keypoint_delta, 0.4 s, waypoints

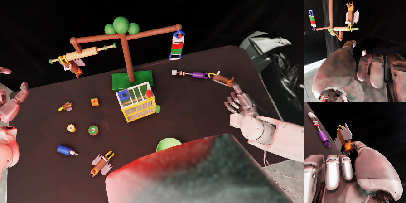R 322 691 352, -61 -23 76, -21 -88 -43, 21, tips -42 -82 196, -39 -110 196, -23 -78 100, -3 -80 92, 15 -86 82. L -395 484 257, 33 38 86, -70 -51 49, 41, tips -46 77 196, -45 126 197, -19 78 98, 0 79 93, 19 85 82. Camera 806, 0 93 36, 100 0 0

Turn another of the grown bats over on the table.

R544456512453566449448620456 L500500500497498502503502498t500500500i500500500
